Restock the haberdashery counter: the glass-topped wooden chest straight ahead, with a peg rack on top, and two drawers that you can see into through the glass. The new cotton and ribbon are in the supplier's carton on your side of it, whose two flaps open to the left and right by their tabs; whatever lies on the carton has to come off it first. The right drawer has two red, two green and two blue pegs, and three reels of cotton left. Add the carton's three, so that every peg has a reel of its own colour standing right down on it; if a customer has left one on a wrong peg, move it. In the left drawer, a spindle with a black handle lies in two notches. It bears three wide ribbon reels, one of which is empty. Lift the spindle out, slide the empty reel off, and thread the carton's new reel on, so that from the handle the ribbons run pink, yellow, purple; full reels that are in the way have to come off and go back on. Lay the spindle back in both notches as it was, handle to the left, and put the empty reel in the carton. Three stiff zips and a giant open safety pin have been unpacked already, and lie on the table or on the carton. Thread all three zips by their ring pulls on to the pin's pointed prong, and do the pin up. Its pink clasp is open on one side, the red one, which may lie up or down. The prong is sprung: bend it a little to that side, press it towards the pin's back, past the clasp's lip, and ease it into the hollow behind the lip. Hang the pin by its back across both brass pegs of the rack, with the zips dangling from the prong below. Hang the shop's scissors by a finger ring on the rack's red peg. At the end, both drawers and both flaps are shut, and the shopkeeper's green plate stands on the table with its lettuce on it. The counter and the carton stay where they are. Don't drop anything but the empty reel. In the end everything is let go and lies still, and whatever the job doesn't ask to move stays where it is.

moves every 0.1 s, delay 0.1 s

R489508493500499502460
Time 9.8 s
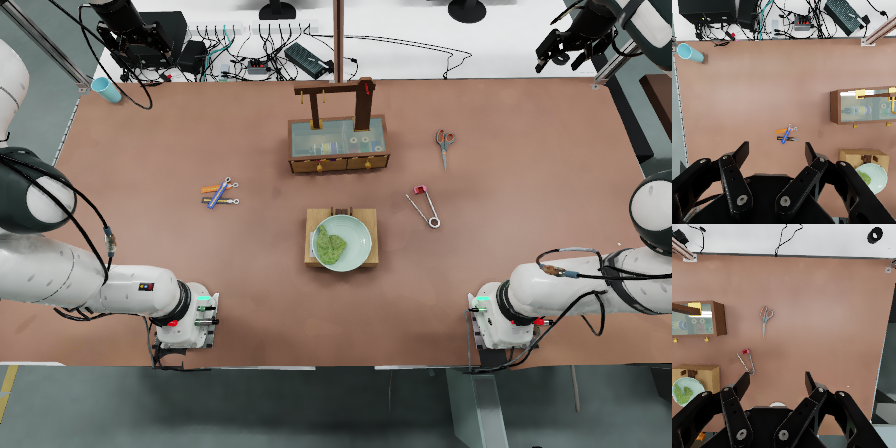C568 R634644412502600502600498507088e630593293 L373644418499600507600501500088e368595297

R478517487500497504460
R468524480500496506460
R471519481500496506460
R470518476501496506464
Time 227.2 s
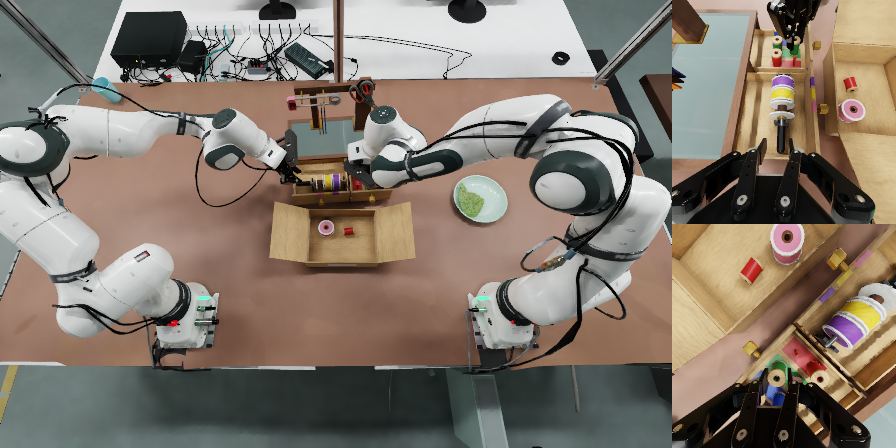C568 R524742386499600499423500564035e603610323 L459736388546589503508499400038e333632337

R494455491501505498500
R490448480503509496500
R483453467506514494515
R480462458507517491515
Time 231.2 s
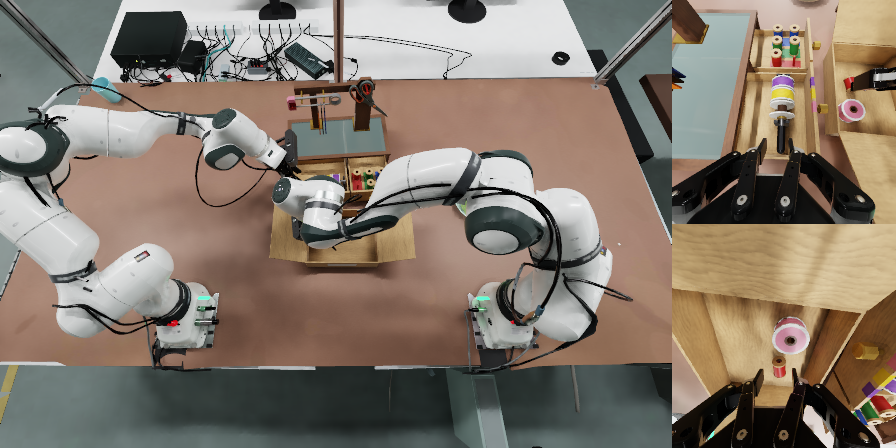C568 R498744342542591507484500599050e573627312 L459736388546589503508499400038e333632337

R502497500
R502498500
R502498500
R502499499
hold
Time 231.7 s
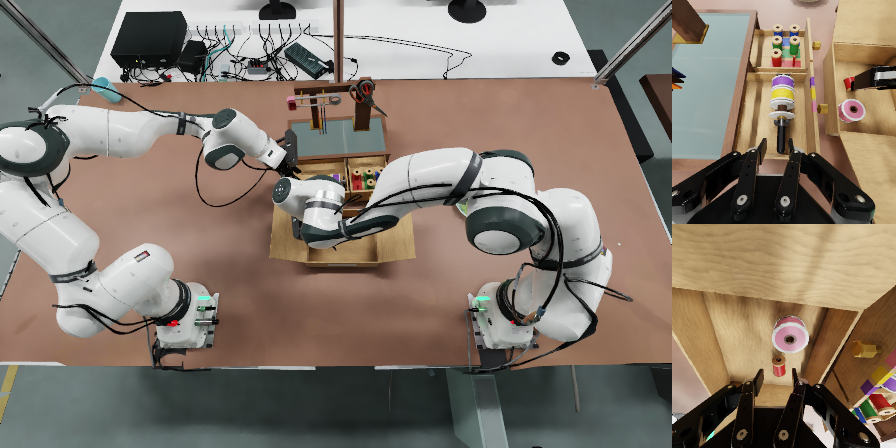C568 R499744342542591507484500599050e573626312 L459736388546589503508499400038e333632337

hold
hold
hold
hold
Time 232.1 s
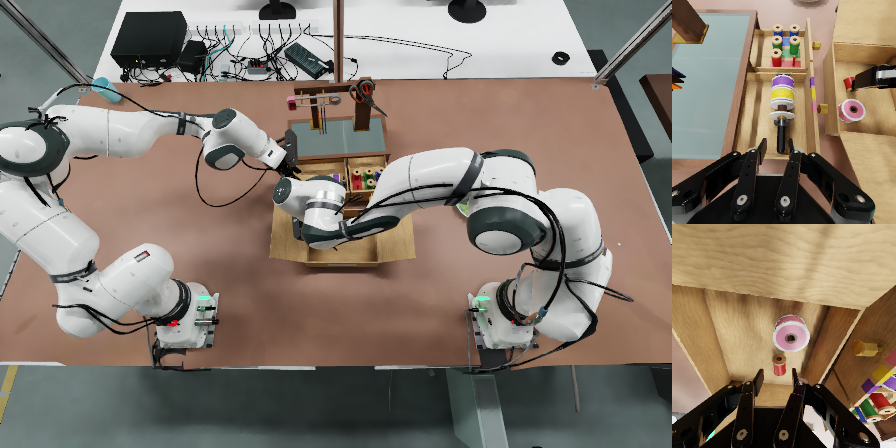C568 R499744342542591507484500599050e573626312 L459736388546589503508499400038e333632337

R501505501
R503509501
R508519501
R512527501
R511527501
R509524501
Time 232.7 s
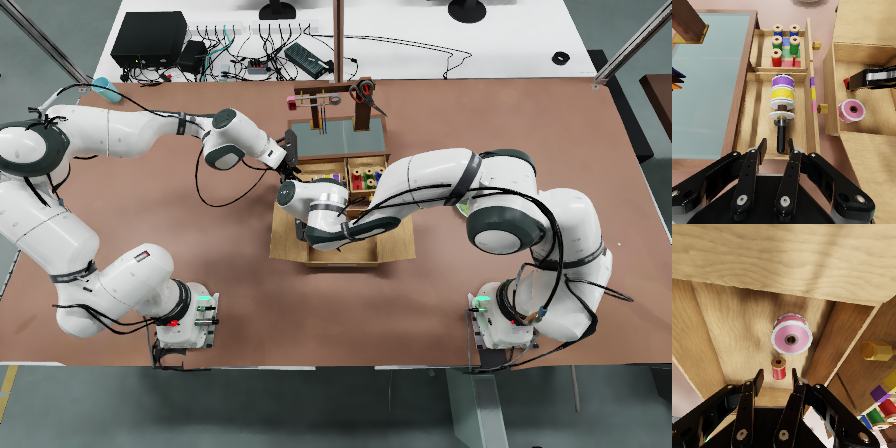C568 R501748342541591507484499599050e573626312 L459736388546589503508499400038e333632337

R505518501
R502513501
R500510501
R498509502
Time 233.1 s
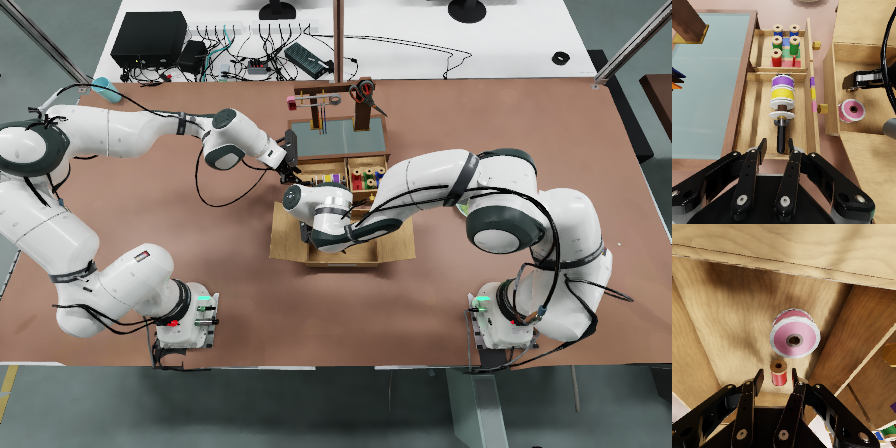C568 R504752342542591508484499599050e573626312 L459736388546589503508499400038e333632337

R498508502
R498507502
R498507501
R497507501
R497507501
R497507501
R497505501499501500460
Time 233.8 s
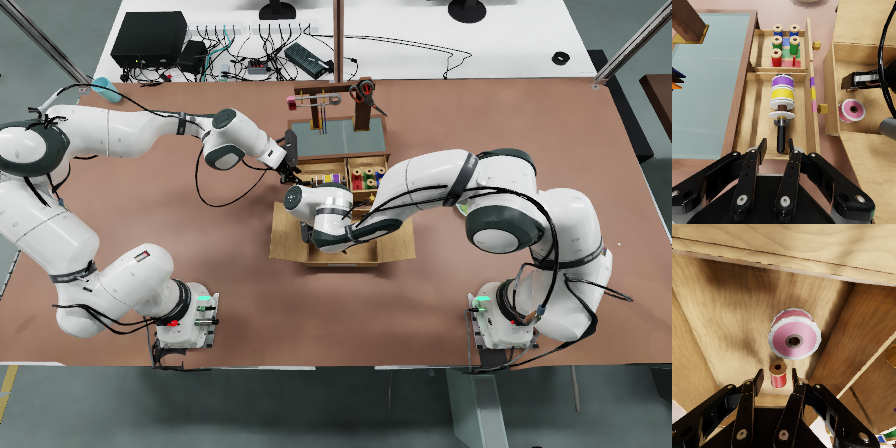C568 R504753342542591508484499599050e573626313 L459736388546589503508499400038e333632337

R496503500499500500460
R496500500499500500460
R496499499500500500466
R498499499500500500473
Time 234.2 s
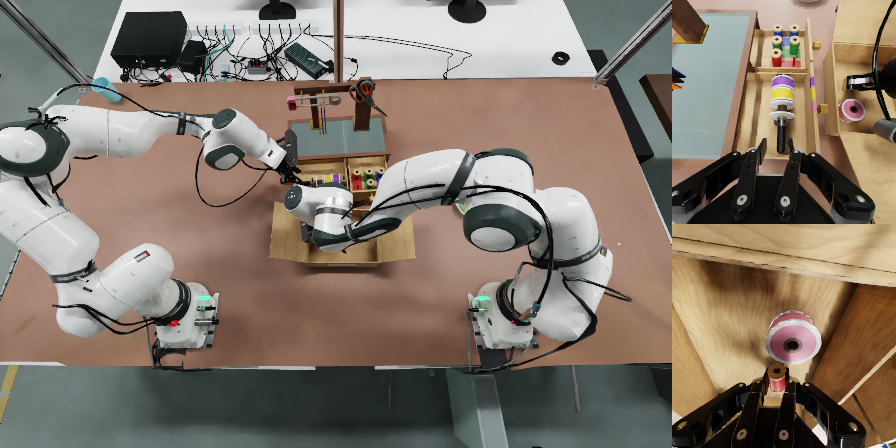C568 R504755342541591507484500599027e573627313 L459736388546589503508499400038e333632337

R500499499500500499473
R501483500500500499473
R502468500
R503455501499499503490
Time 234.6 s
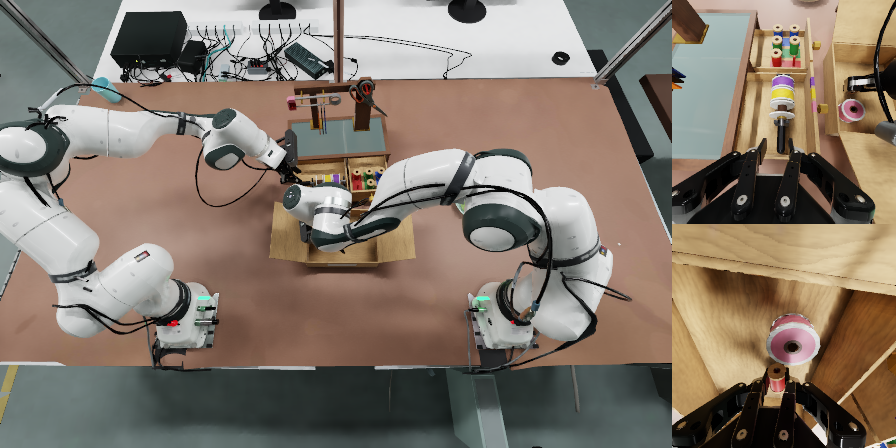C568 R503754342541591507484500599027e573627314 L459736388546589503508499400038e333632337

R507446502498498507490
R513442503497495513490
R521443502495493518490
R529448503494492522490
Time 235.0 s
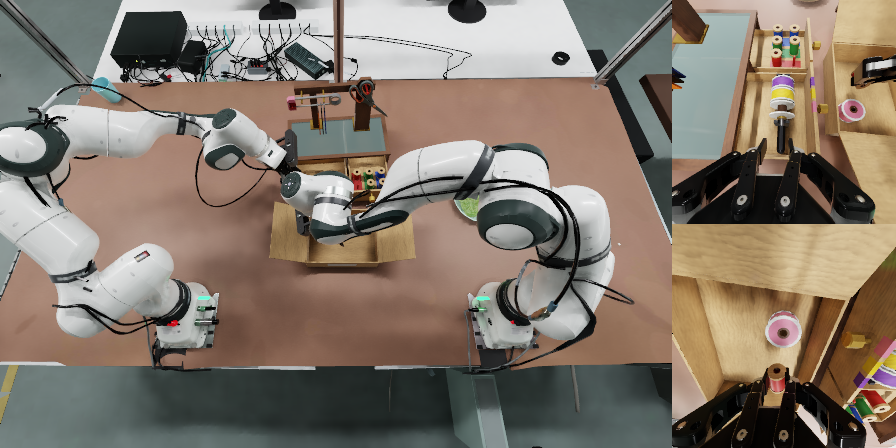C568 R500739346532595507481499598027e581619312 L459736388546589503508499400038e333632337

R536451504493492524490
R542456507493492525490
R545459509494492525490
R547464512495492524490
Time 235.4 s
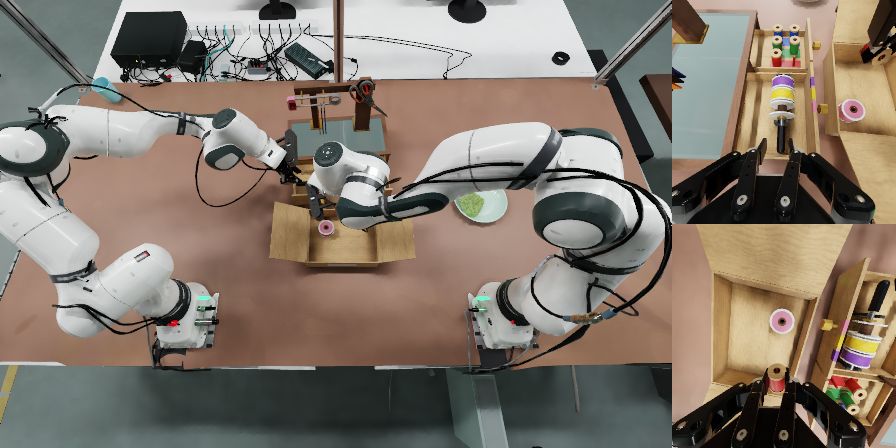C568 R504728349510600501475502597027e595606308 L459736388546589503508499400038e333632337

R548468513495492524490
R548472516495492524490
R548476519495493525490
R548480522495494524490
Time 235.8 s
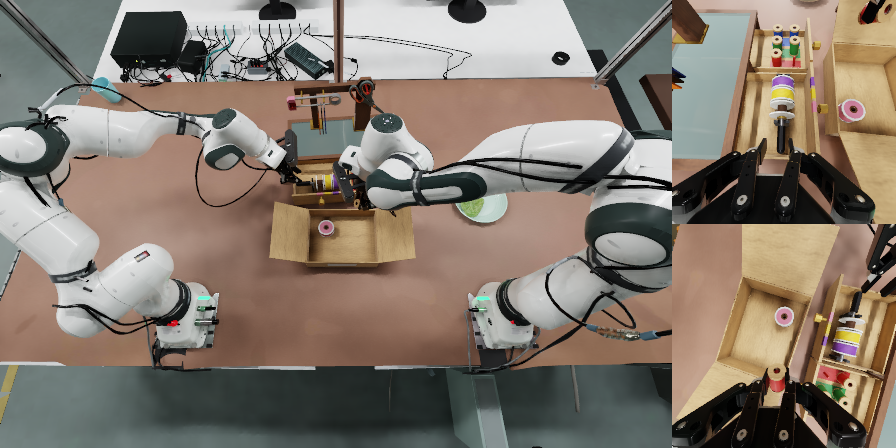C568 R514719354485598491465504594027e609598299 L459736388546589503508499400038e333632337

R548483524495494524490
R547487526494494524490
R546490525493494524490
R545494525492494524490
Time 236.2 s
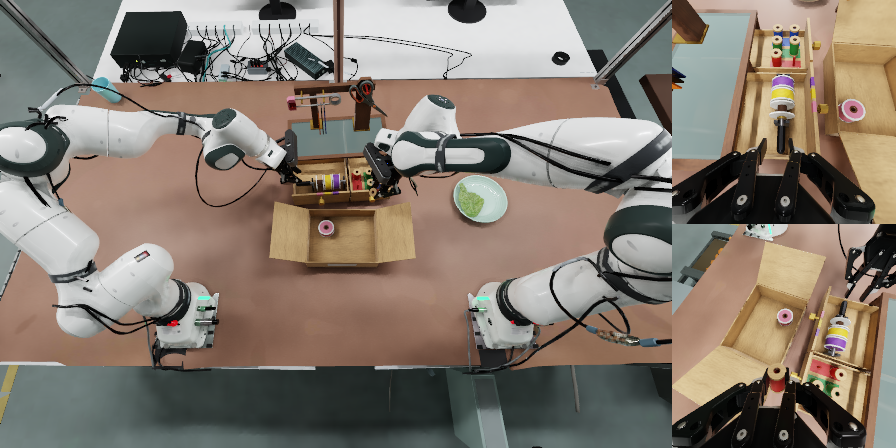C568 R526716362463591480458502591027e616595296 L459736388546589503508499400038e333632337

R543496525491494524490
R539502525490494524490
R535507526489494525490
R531513529488495525490
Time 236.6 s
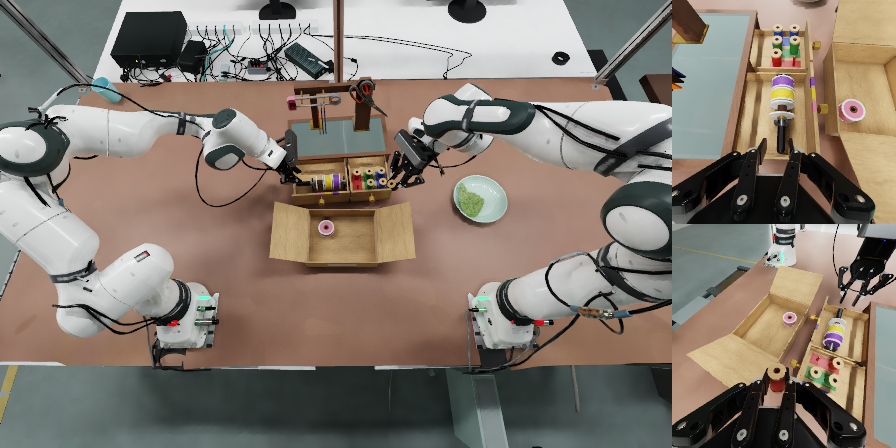C568 R542716369445576466449502586027e620597303 L459736388546589503508499400038e333632337

R528518532487495525490
R525524533488495524490
R523528533488495524490
R515524528491497519490
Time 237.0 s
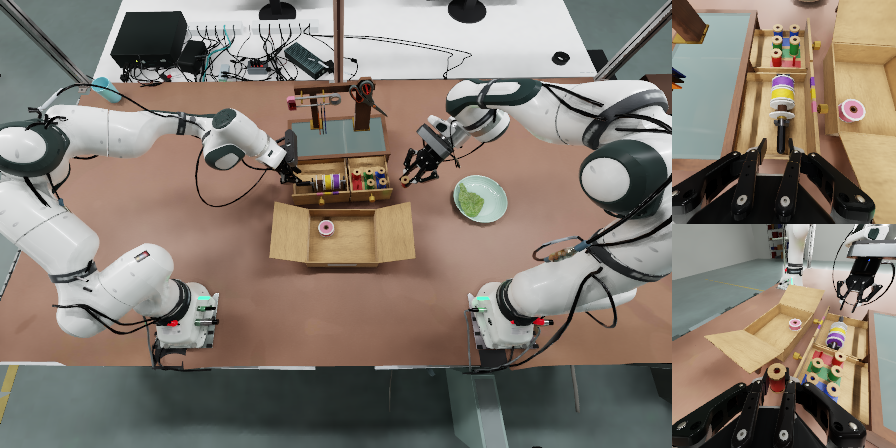C568 R551721375435560453443503582027e622603318 L459736388546589503508499400038e333632337

R512528526493499515490
R511531523495499512490
R511530520497499510490
R511534518499500507490
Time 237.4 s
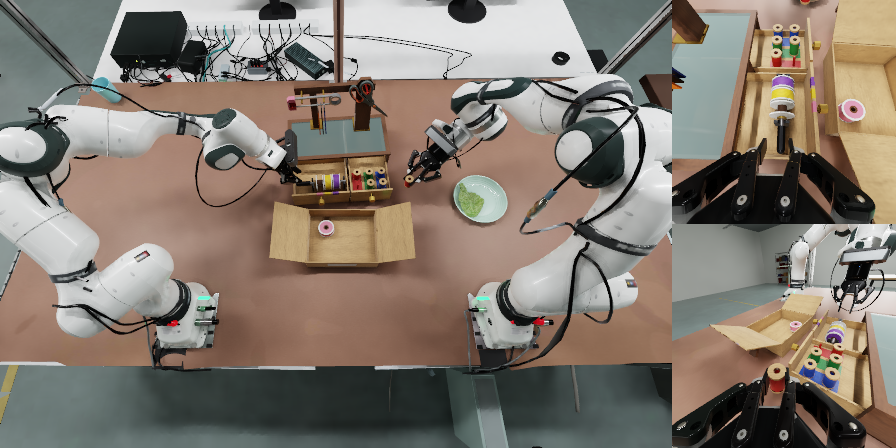C568 R556732381429545446440502580027e625615336 L459736388546589503508499400038e333632337

R512535515500500504490
R511533512
R509522508
R507518507
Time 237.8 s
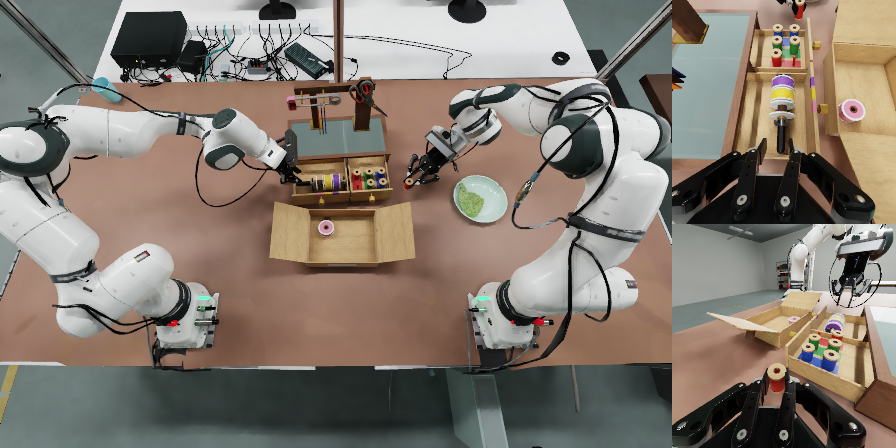C568 R558741384428541445440502580027e626623343 L459736388546589503508499400038e333632337

R506516506e507509507
R506516505503500500490e508508506
R505513505503501501490
R504512504503501501490
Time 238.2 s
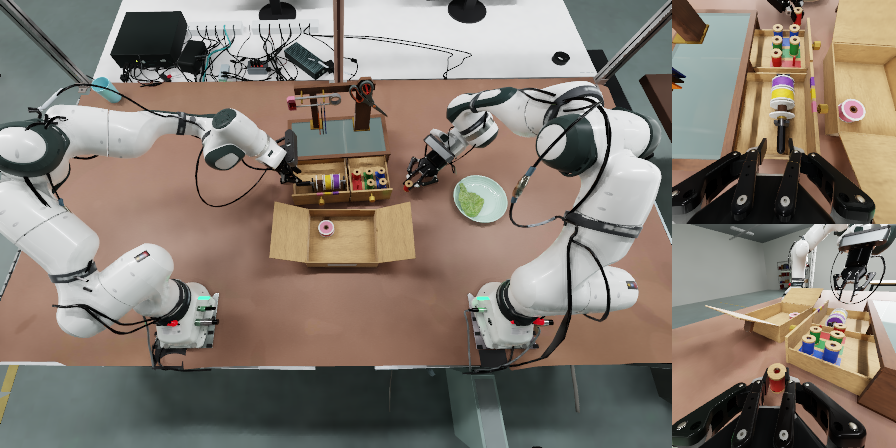C568 R558746384428541444439502579027e627627346 L459736388546589503508499400038e333632337

R504512504503501501490
R503512504
R503510504
R503510504
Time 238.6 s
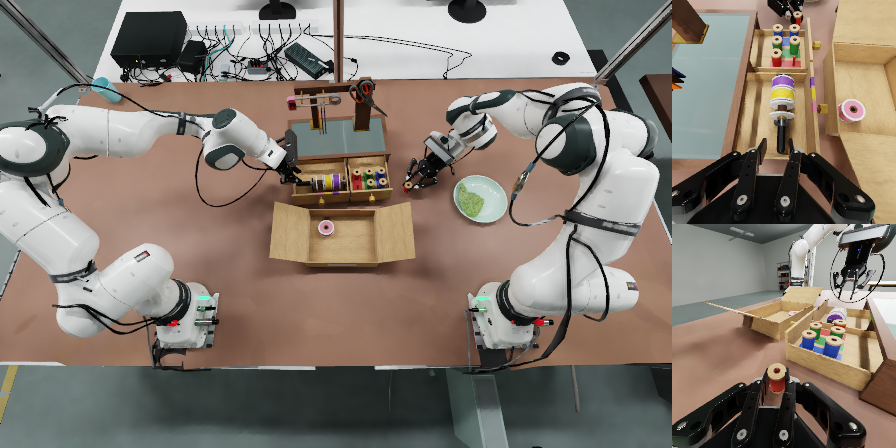C568 R559748384427540444440502580027e628628347 L459736388546589503508499400038e333632337

R503510504
R504509503e509503502
R504509503e510503502
R503506503
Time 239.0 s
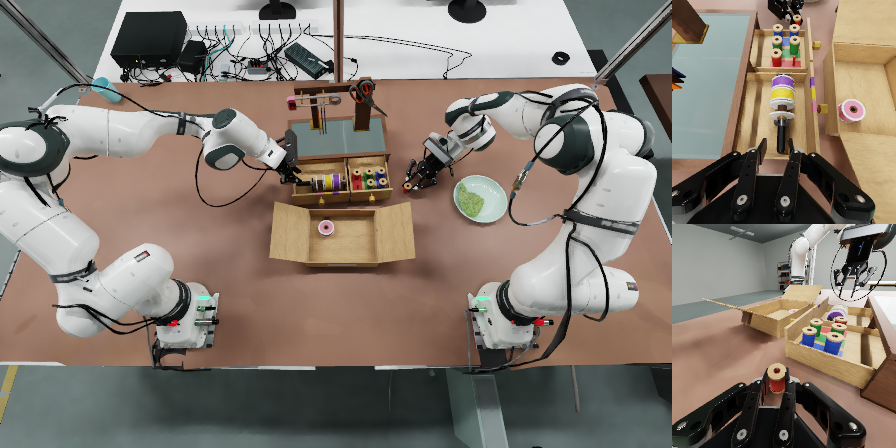C568 R558750384428541444439501579027e628630348 L459736388546589503508499400038e333632337

R504504504
R504503503
R504503503
R503503503
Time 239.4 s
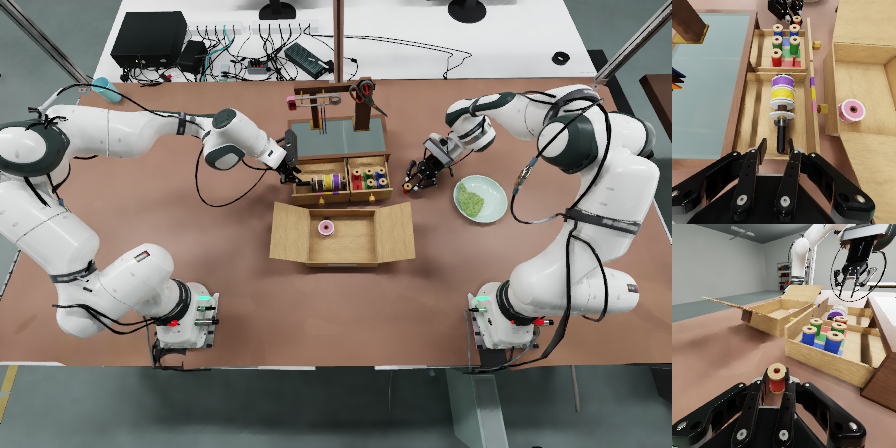C568 R559751385427541445440500580027e630630349 L459736388546589503508499400038e333632337

R503502502
R502501501
R502501500
hold
